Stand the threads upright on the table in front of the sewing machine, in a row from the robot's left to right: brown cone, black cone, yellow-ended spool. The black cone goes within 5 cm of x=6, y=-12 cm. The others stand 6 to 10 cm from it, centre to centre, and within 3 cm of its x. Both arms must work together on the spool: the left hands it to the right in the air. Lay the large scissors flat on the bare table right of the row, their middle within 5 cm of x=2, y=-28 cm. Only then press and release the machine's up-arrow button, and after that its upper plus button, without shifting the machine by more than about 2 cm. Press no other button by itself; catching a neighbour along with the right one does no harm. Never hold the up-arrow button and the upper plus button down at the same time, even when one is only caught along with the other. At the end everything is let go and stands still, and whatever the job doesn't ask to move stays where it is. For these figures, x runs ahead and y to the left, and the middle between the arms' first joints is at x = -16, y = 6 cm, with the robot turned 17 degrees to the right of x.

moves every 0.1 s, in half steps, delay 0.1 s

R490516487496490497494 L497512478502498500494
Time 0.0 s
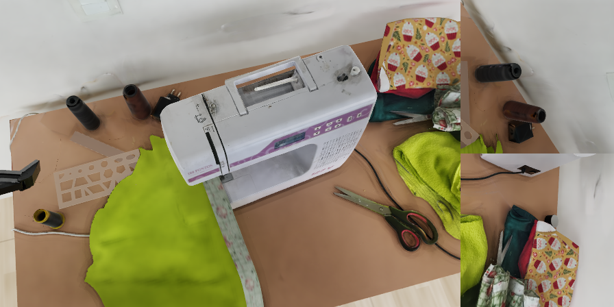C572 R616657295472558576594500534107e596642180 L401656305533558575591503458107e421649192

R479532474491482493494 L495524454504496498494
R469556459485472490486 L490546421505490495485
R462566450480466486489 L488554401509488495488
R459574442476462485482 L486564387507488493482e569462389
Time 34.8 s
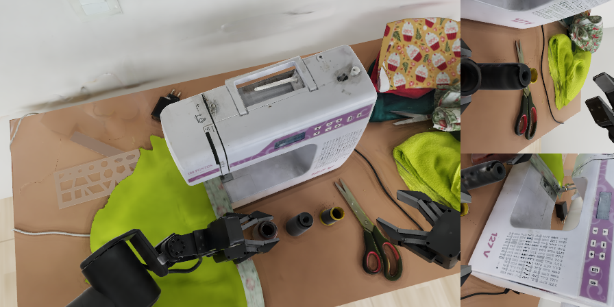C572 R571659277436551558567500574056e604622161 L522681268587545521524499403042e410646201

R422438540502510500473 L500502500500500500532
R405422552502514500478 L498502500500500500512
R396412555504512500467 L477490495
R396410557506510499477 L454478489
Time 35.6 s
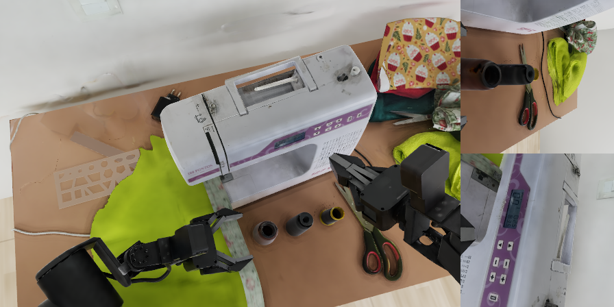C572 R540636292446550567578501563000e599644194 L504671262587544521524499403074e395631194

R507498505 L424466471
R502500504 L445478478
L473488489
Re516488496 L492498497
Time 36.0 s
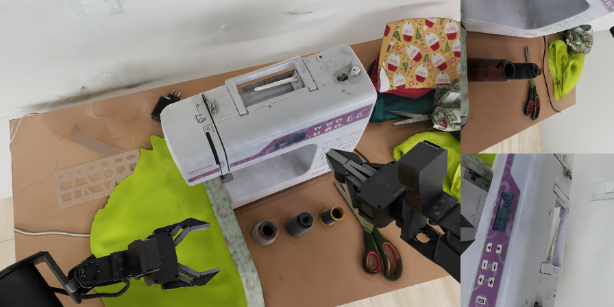C572 R541636293446550568578500562000e601643197 L492666258587545521524499403074e385618189

Re516488496
R504502500
hold
hold
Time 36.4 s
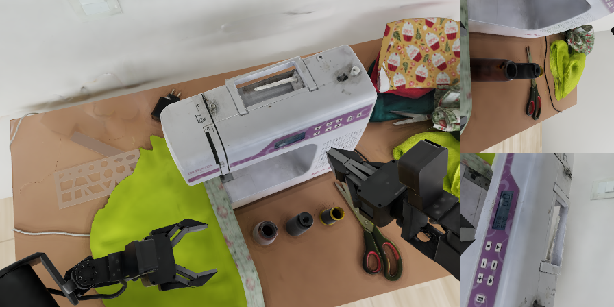C572 R541635293447550568579499562000e602642197 L492666258587545521524499403074e385617189

hold
hold
hold
hold
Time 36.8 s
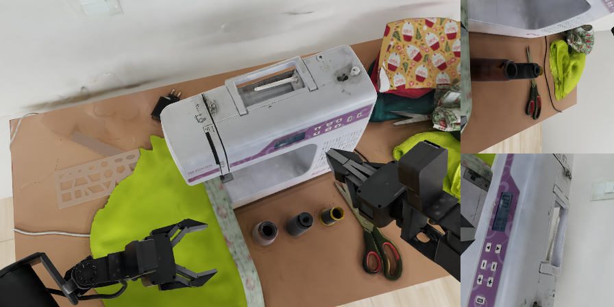C572 R541635293446550568578500562000e603642197 L492666258587545521524499403074e385617189

hold
R494506519
R490514537
R485514542e523486538
R483512540e525484539
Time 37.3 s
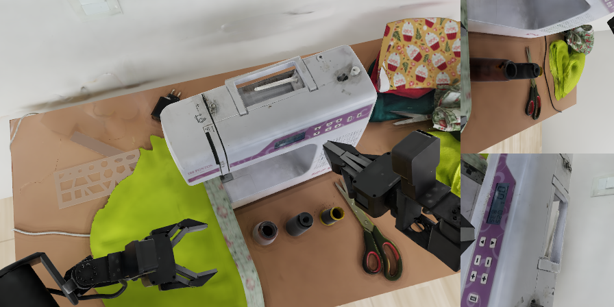C572 R539637299447550568579500562000e604642201 L492666258587545521524499403074e385617189

R487510530
R488504520
R494502515
R495500511e517486510
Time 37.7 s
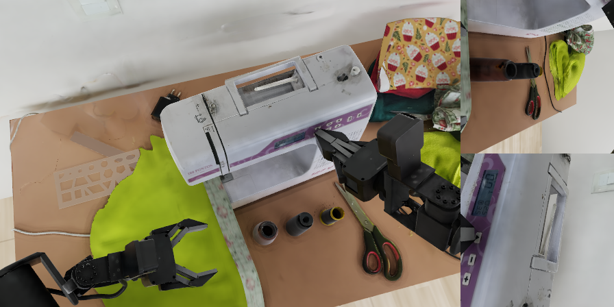C572 R538639304447550568579500562000e607640206 L492666258587545521524499403074e385617189

R497500506e517486506
R497500504
R497500504
R497500504
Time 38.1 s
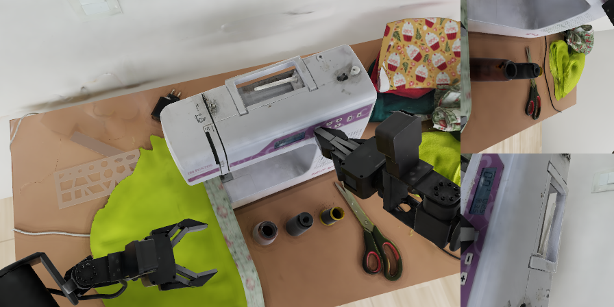C572 R538639304447550568578499562000e609638206 L492666258587545521524499403074e385617189

R498500502
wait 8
R503498494
R506494483
R525492487
R542496495e534468468
R546500513e534466480
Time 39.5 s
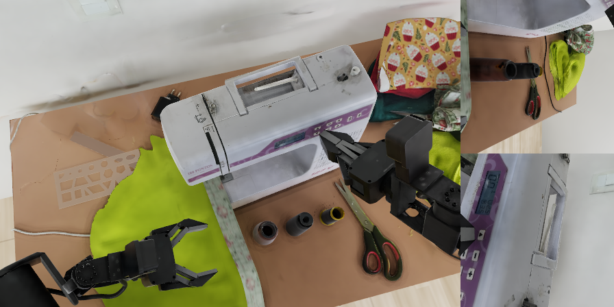C572 R542637302446549568578500562000e611636203 L492666258587545521524499403074e385617189

R541508521
R523506523
R507508521
R496504515
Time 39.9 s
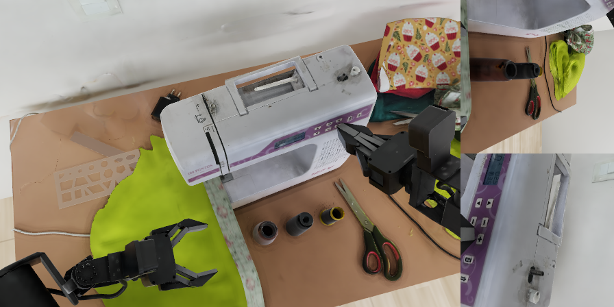C572 R548639307447550568579500562000e615632202 L492666258587545521524499403074e385617189

R493502511
R495500507
R496498502
hold
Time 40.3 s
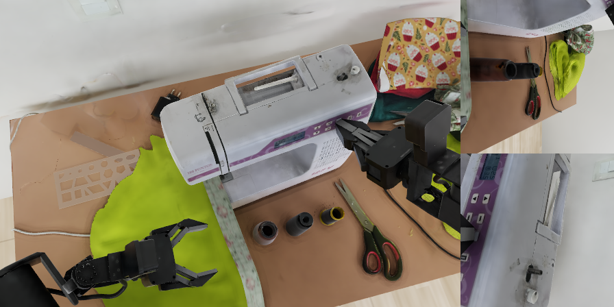C572 R547639308447550568579499562000e615632204 L492666258587545521524499403074e385617189

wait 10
R497500504
R497500504
R497500504
R496502502
R496502502
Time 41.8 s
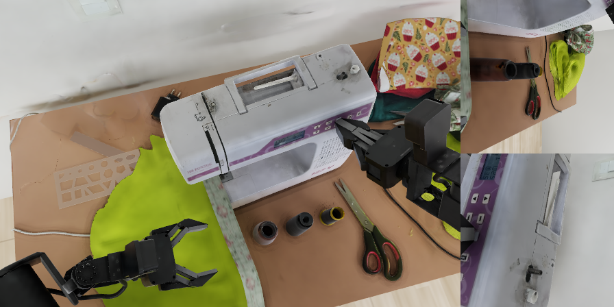C572 R547639308447550568578499562000e615632203 L492666258587544521524499403074e385617189

R496502502
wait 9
R508496479500500502514
R517490458500500502507
R543486436500500500540
R561492422500500498540
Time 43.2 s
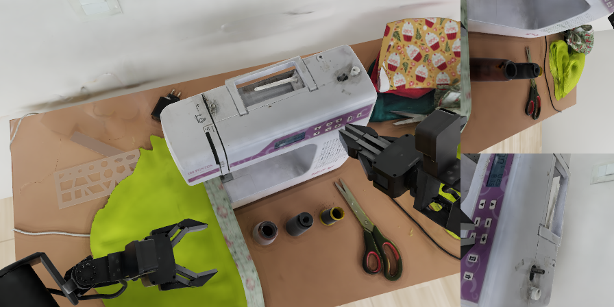C572 R551637300445549568578500563017e615630194 L492666258587544521524499403074e385617189

R559500437498502498540
R543504453498502500534
R523500477500500500521
R507504491498500498510
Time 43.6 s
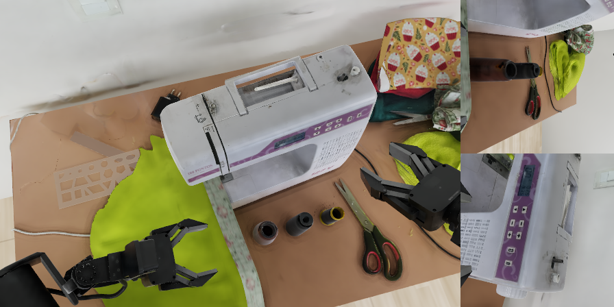C572 R560636291446550568578500562068e615625179 L492666258587544521524499403074e385617189

hold
hold
hold
hold
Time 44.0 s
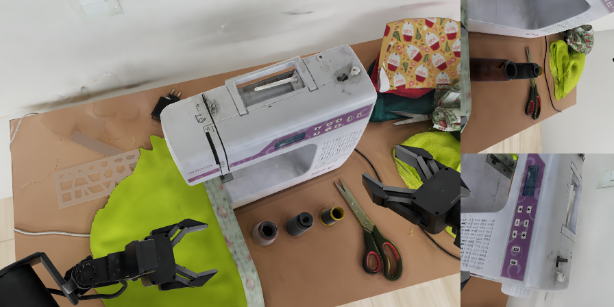C572 R560637291446550568578500562069e615625177 L492666258587544521524499403074e385617189

hold
hold
hold
hold
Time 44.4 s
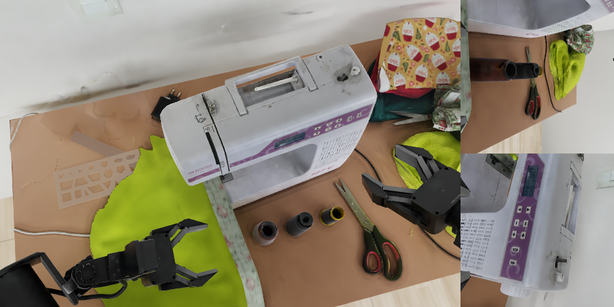C572 R560636291446550568578500562069e615625178 L492666258587544521524499403074e385617189

hold
hold
hold
hold
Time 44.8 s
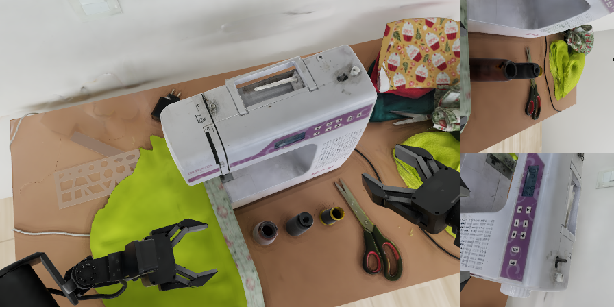C572 R560636291446550568578500562069e615625178 L492666258587544521524499403074e385617189

hold
hold
hold
hold
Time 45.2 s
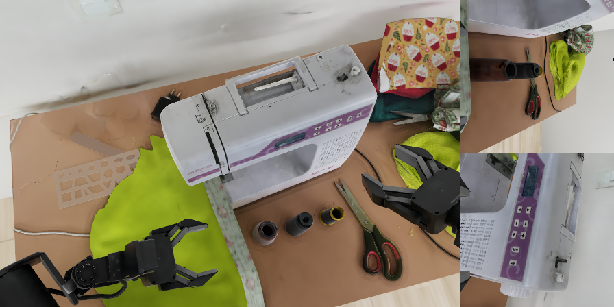C572 R560636291446550568578500562069e615625178 L492666258587544521524499403074e385617189

done
